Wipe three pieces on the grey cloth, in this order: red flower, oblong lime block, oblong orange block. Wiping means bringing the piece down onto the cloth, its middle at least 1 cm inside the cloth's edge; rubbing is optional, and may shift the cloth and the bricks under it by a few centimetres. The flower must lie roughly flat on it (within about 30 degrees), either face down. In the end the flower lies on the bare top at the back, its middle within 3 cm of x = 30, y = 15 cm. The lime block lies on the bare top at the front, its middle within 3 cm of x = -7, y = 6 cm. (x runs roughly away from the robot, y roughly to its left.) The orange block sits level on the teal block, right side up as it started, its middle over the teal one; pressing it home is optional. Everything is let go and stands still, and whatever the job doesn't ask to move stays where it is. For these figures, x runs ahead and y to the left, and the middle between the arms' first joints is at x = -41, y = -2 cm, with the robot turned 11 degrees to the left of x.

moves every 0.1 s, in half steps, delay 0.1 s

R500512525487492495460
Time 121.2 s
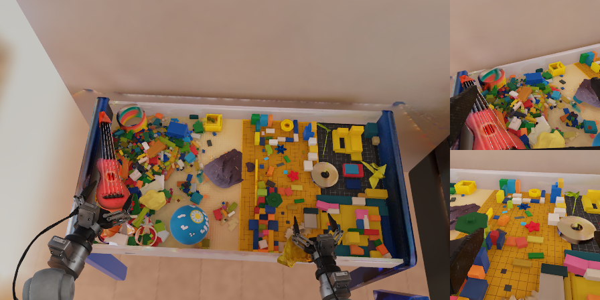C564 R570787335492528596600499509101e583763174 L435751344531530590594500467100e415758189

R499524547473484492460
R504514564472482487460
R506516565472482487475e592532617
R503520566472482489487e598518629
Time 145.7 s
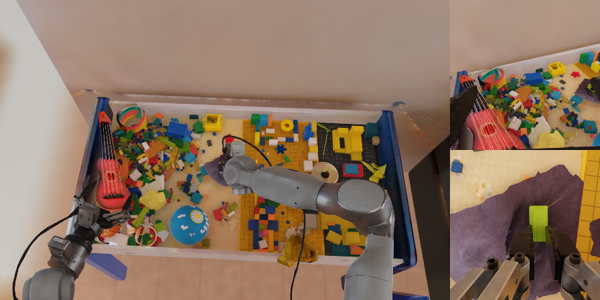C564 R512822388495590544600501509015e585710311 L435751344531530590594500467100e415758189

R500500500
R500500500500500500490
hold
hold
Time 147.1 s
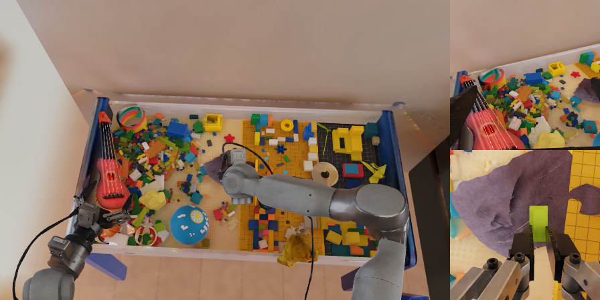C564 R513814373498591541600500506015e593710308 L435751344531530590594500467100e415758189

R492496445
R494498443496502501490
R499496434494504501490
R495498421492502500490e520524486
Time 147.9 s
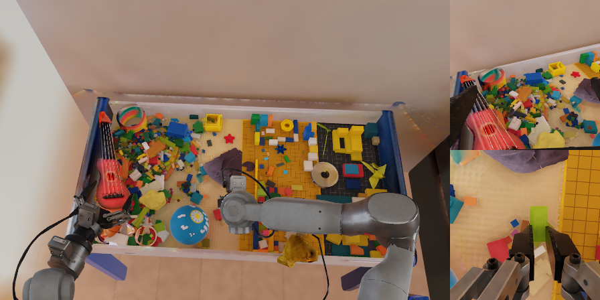C564 R513813347499594534600500501015e599714305 L435751344531530590594500467100e415758189

R494498443
R496500444496502501490
R500500436494504501490
R498502430492502500490
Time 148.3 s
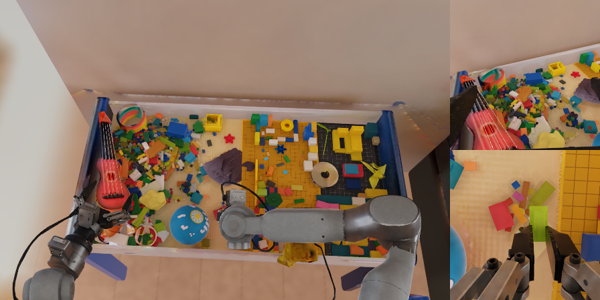C564 R512813337500595531600501499015e600715304 L435751344531530590594500467100e415758189

R499500442e497488505
R500506455496502499490e492482506
R499508467
R500508475498500500490
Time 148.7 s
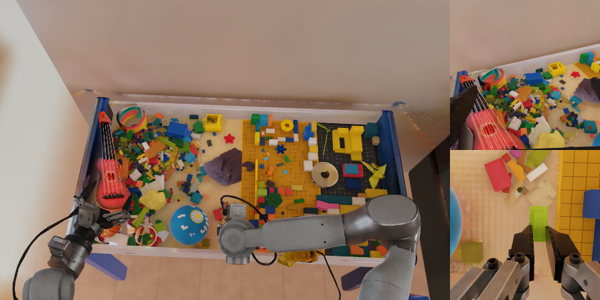C564 R512815327501596529600500497015e599714305 L435751344531530590594500467100e415758189

R501508480
R500508484498502502490e492484506
R500506484e490478510
R501502488
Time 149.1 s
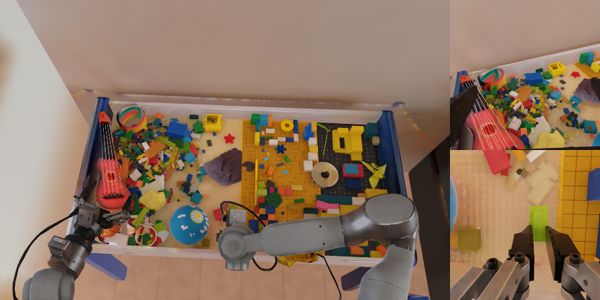C564 R512816324500596527600501496015e598714305 L435751344531530590594500467100e415758189

R501502488
R499504487498500500490
R500502492
R499502496e495492503
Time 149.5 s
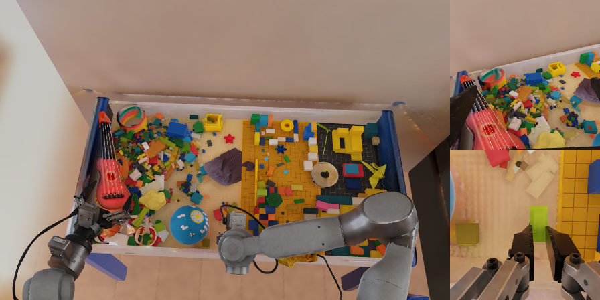C564 R512817321500596526600500497015e597712306 L435751344531530590594500467100e415758189

Re495492503
hold
R502496502
R502496502
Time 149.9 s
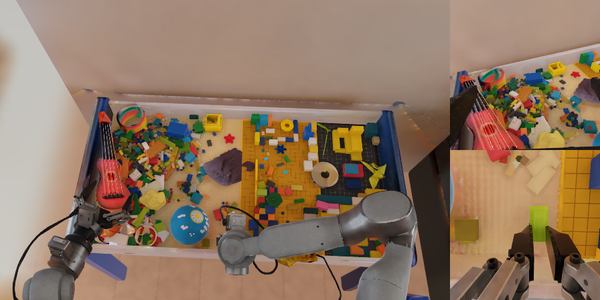C564 R512817321500597526600500497015e597712306 L435751344531530590594500467100e415758189

hold
hold
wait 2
R499510494496502501490
R501522488492504500490
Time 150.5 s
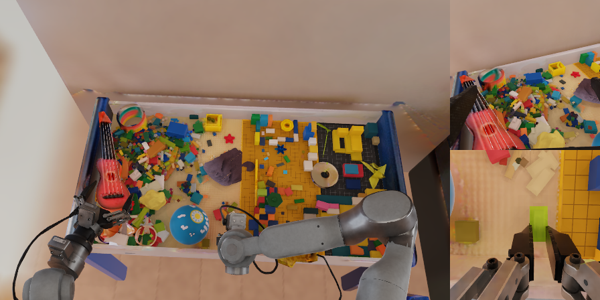C564 R512818320501597525600501495015e597712306 L435751344531530590594500467100e415758189

R500524492494502501490
R498522498
R498512498500500500514
R500508498500500500511
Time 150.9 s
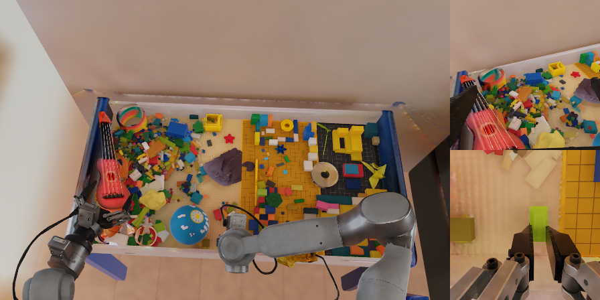C564 R512821320500597523600501495016e597714306 L435751344531530590594500467100e415758189

R500502500500500500510
hold
hold
hold
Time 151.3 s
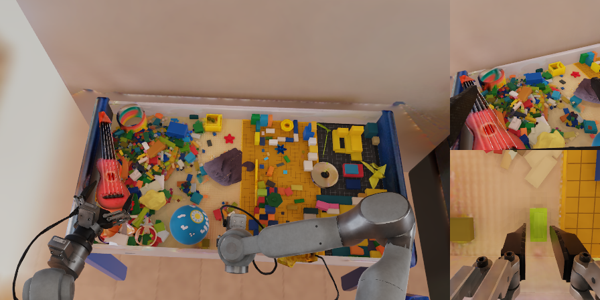C564 R513821320501597523600501495026e598713306 L435751344531530590594500467100e415758189

hold
R505480513
R510460527500502500500
R517454551500506502505
R521464562498508502505
R527472572500510500500
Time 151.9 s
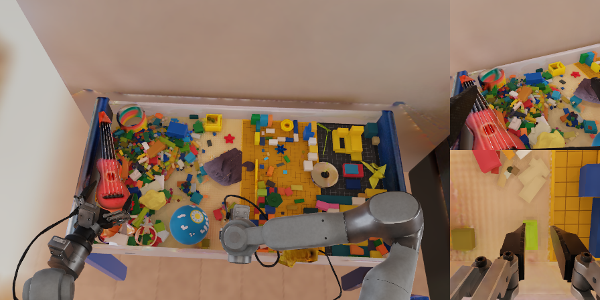C564 R516815327501598521600501492029e600710305 L435751344531530590594500467100e415758189

R517478553500508500500e516504491
R519480552500508502500e517510489
R520482558498508502500
R527478570498510502500
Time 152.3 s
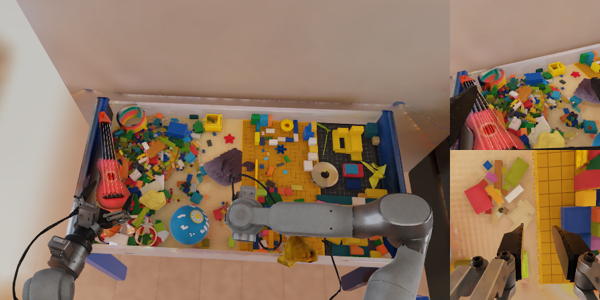C564 R520811337502598519599500487030e604710303 L435751344531530590594500467100e415758189

R518480555500508500500
R522482556500508500500e508510494
R525482559498508502500e508516494
R531482571500512502500
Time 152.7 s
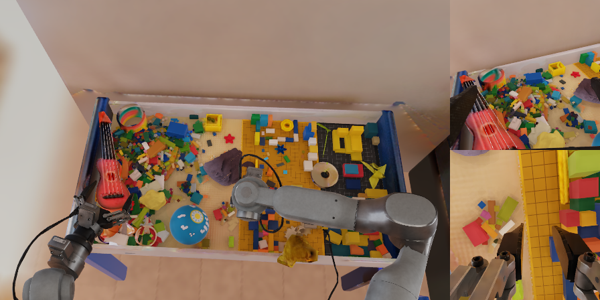C564 R525807349503598518598501482030e605709303 L435751344531530590594500467100e415758189

R522486548500508500500
R524488547498508500500
R530486556498508502500
R541484571500510502500e503514497
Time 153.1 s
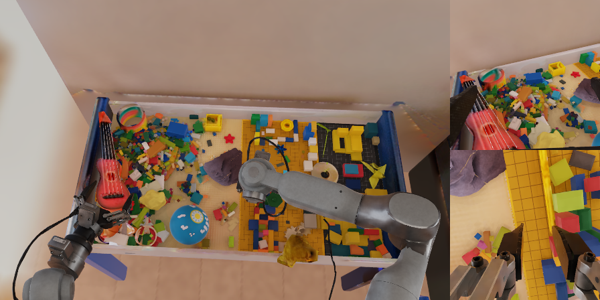C564 R531805361504599517597500476030e605710302 L435751344531530590594500467100e415758189

R529486552500508500500e501520496
R531496544498508502500
R536500547498508502500
R546498551498510502500
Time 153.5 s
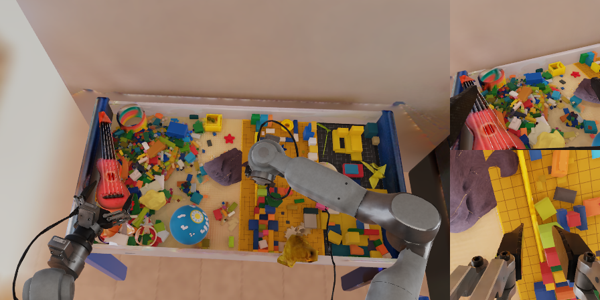C564 R538804370504599515596500471030e605712302 L435751344531530590594500467100e415758189

R537498543498508500500
R529502535500508500500e496518499
R518508527e497524497
R514516518498504502500
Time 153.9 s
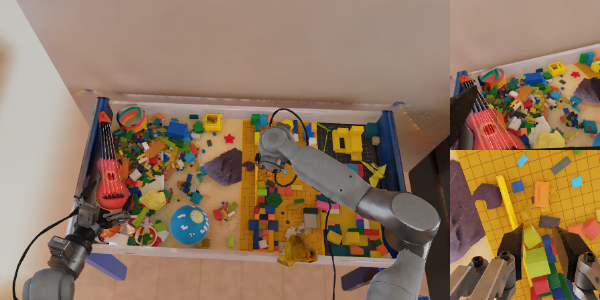C564 R544805376505599514594500467030e605713302 L435751344531530590594500467100e415758189

R511514513
R508508512500504502500
R508506510
R508506510
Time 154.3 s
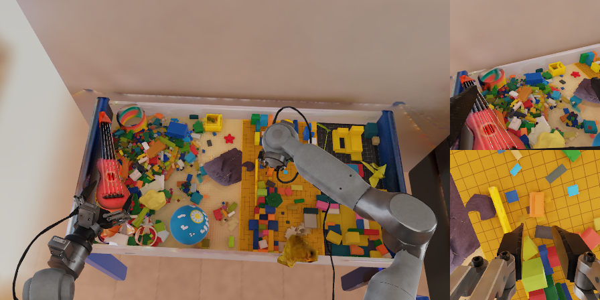C564 R546807378505599513594500465030e604715302 L435751344531530590594500467100e415758189

R508508512500502500500
R508508510
R503504507e496514499
Re497514497
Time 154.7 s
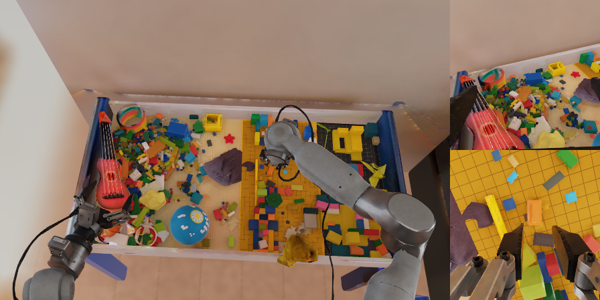C564 R548808380505599513593500464030e604716302 L435751344531530590594500467100e415758189

R496500499
hold
hold
hold
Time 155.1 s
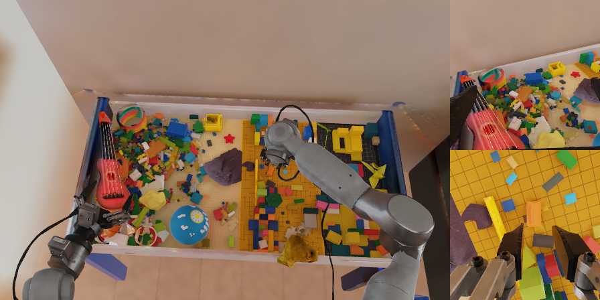C564 R548808380505599513593500464030e604718301 L435751344531530590594500467100e415758189

R500526502494500515500
R503552505487498530500
R517564506488502526500
R517558508492504517500
R503540503496500507500e490538491
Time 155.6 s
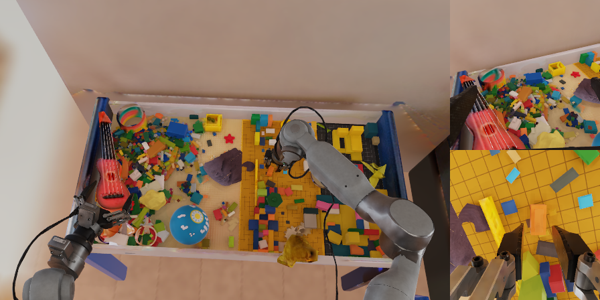C564 R548819381488599506593514465030e605723299 L435751344531530590594500467100e415758189

R503528503e489534493
R494512501500502502469
R498504502500502502469
R500498502500500502479
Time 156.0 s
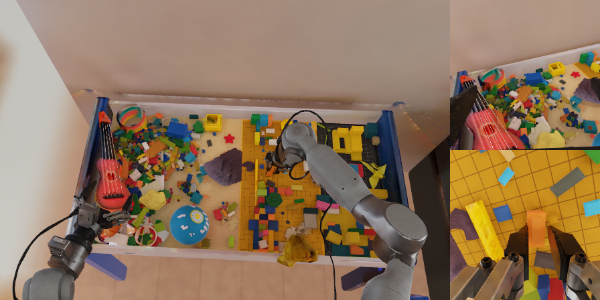C564 R548822381487599506593514465015e603726299 L435751344531530590594500467100e415758189

R500500502500500500485
R500500500500502500485
R498500500500502500485
R498480500
